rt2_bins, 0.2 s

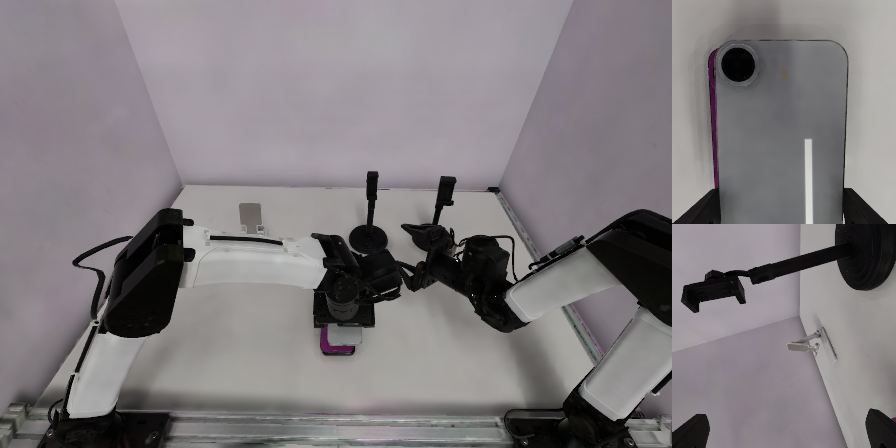R 340 -141 149, 74 66 -15, -27 9 -96, 94. L 208 -10 65, 30 -5 -95, -1 -100 5, 71. Camera -175 8 661, 75 0 -66, 1 -100 1

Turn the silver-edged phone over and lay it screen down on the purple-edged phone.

0 128 128 128 128 128 128 2 128 128 123 128 128 128 98
